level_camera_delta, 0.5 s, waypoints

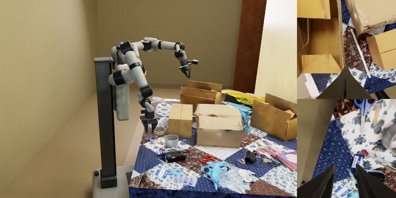R 6 754 1514, 0 100 0, 95 0 32, 35. L 304 576 2067, 34 93 -17, -46 0 -89, 0. Base. Camera 878, 0 34 94, 100 0 0

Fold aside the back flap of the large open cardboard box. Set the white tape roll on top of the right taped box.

R500500500500500500501 L500500500 B524506508
